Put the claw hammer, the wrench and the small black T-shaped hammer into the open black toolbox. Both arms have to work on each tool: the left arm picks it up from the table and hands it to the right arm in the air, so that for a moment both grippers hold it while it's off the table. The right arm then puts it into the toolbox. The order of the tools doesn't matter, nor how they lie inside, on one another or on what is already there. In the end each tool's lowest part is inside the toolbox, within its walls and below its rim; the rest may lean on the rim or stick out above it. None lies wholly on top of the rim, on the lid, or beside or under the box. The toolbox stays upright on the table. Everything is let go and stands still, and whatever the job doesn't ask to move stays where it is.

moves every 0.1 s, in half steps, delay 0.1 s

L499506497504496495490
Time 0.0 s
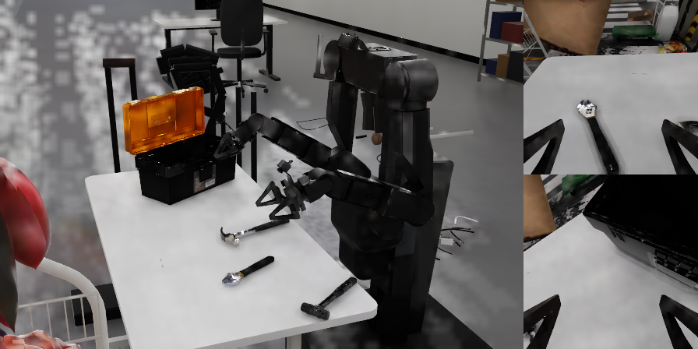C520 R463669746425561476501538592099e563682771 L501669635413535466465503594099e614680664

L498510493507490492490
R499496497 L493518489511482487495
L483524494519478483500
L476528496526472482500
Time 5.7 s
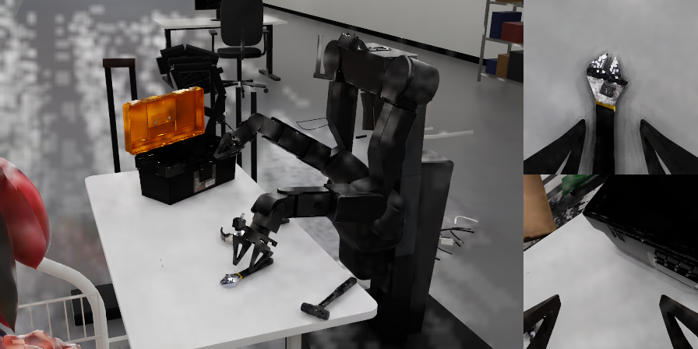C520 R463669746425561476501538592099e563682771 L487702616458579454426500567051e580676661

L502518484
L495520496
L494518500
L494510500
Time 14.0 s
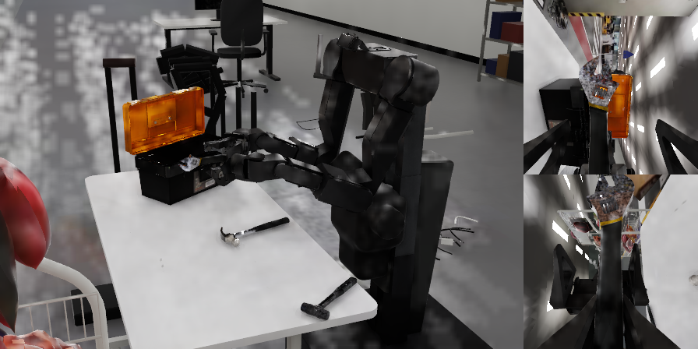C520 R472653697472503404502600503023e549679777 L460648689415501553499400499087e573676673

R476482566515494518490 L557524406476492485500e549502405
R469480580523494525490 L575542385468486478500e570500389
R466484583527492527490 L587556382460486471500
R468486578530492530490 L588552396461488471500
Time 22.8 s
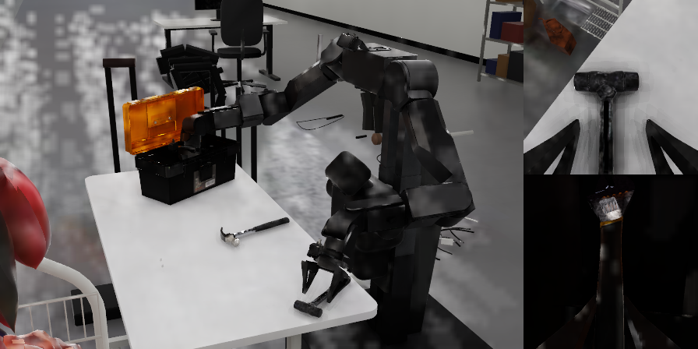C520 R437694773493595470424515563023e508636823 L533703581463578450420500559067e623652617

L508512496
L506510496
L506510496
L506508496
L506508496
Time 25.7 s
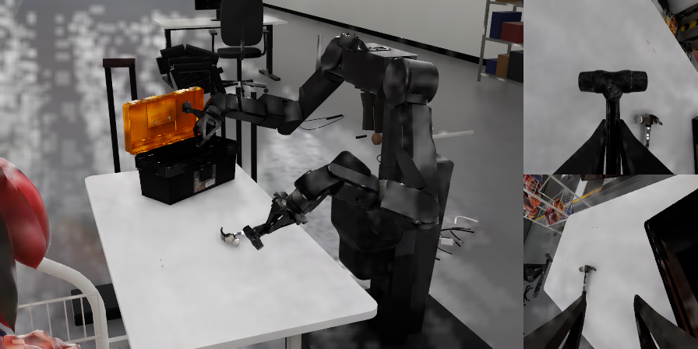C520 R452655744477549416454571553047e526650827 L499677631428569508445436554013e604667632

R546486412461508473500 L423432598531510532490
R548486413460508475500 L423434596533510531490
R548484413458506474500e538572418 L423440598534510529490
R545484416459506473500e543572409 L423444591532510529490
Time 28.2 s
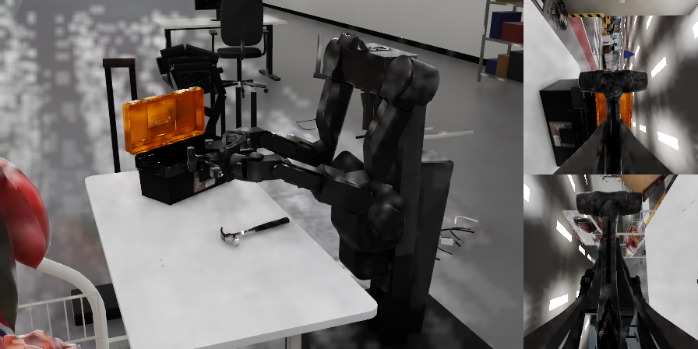C520 R473650695471500404501600500047e546678782 L459650692415500553500400500013e572675672

hold
hold
R503500497500500500460
R506500494500500500460
R506502496500500500467
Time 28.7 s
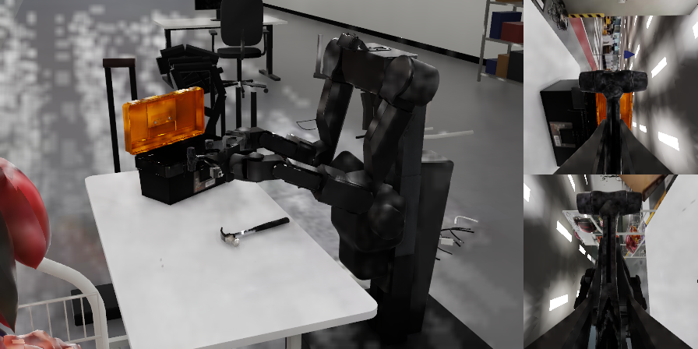C520 R473650695471500404501600499027e546679782 L459650691415500553500400501013e572675672

R505500498502498501480
R505500498502498501480
R503500497502500501480
R503500497
R505500498
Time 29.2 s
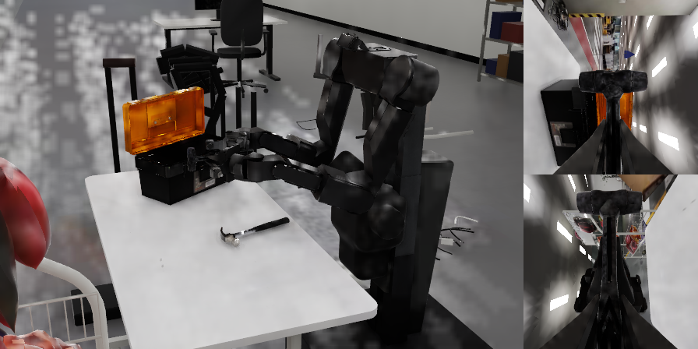C520 R474650695471500404501600499021e547679781 L459650691415500553500400501013e572675672

R505500498
R503500497
R503500497
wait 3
L500500500500500500540
L501500498500500500540
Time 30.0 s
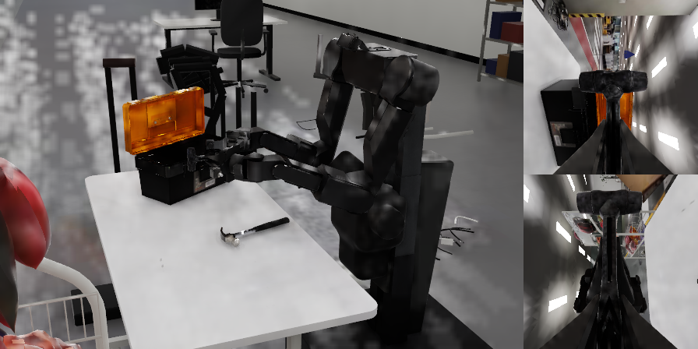C520 R474650695471500404501600500021e547679781 L459650691415500553500400501020e572675671

L501500496500500500540e502496471
R491496507 L503500492500500500540e505496462
R483496530503500503490 L514510479491502495535
R478498549508498507490 L520502469489500494521
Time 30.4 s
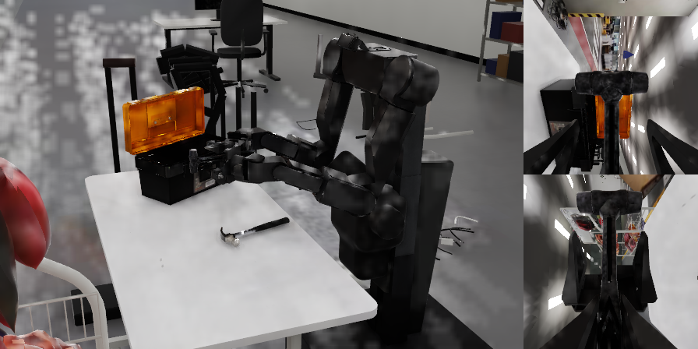C520 R476651694474501403501600501021e545678784 L460651689415502553497400500083e574675666

R460498583519498518490 L530504464480502491506
R446496604529498525490 L541516457470500483500
R436492609537496534490 L540526465461500478500e517484423
R438492601540494538490 L538526482459502477500e508480431
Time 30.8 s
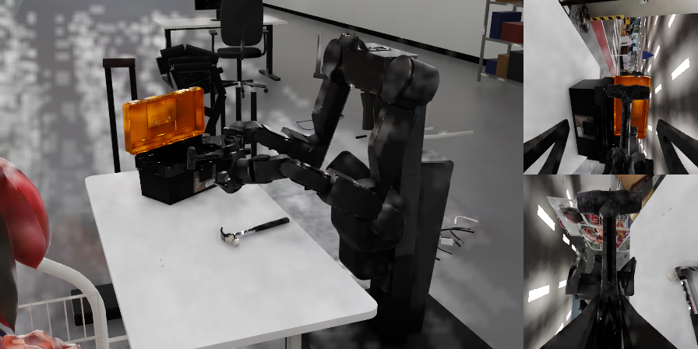C520 R471652707478513403489598515021e540674795 L465656682416520551486402514089e576674658

R439502599543494534490 L531526496459504477500
R440508597544492533490 L527520501461504480500
R440514595544492531490 L525524502459504479500
R440512597544494531490e466440566 L527528501459504477500
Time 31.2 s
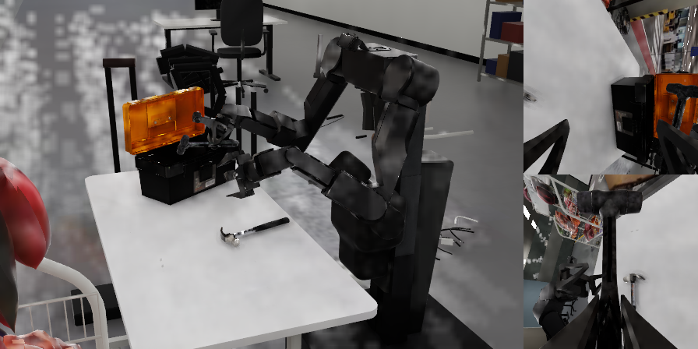C520 R460652728479536409459581542021e530661815 L473666680425553539464417543089e575669646

R441512600546494531490e472442560 L525530502460504475500
R439506599542494532490 L525530502460504475500
R436506602542494532490 L523530500460504475500
R437508605544494531490 L524532498458504474500
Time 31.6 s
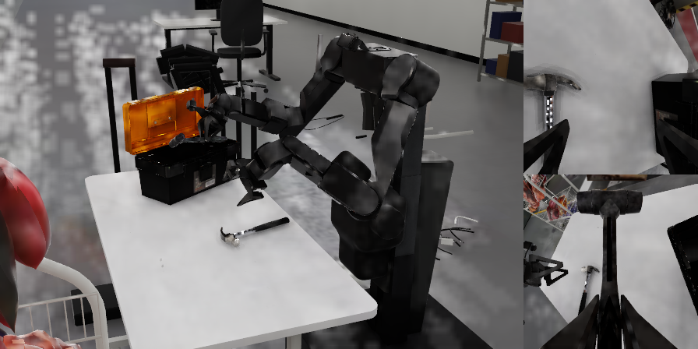C520 R452653743474554420440555557021e525651826 L479674679437574524451438561089e568662639

R440512604545494529490 L523536495458504474500
R438510603542494530490 L523538495458504474500
R431516603542496530490 L523546489457500472500
R427520603542496530490 L524546487457500472500e436452511
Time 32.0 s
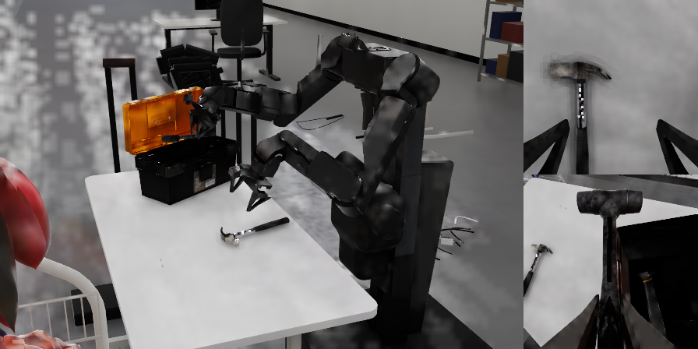C520 R442656761465570437425519563021e522640835 L485682680453588503442467575089e557652635

R434522589534498523490 L515536486464502476500e456480527
R441520577527500518490 L518542509476502477500
R455516554519500513490 L507528517482502485500
R466510543513502507490 L502520537491504488500
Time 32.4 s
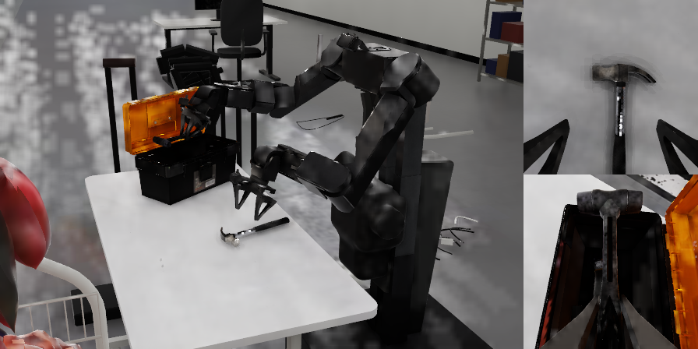C520 R431661775454575453421489560021e519633838 L491690673470593478438498578089e551647635

R478502531507502505490 L492500533496504499500
R485494524 L487488529
R491494520 L487488531
R489494517 L487486531
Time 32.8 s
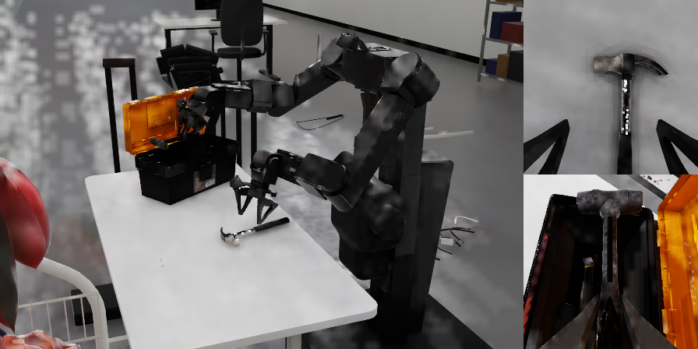C520 R429662776453576454420486559021e518632837 L491692673472593477439501579089e549647637

R489494517 L487488531
R489494517 L491490526
R493494514 L495494513
R497496508
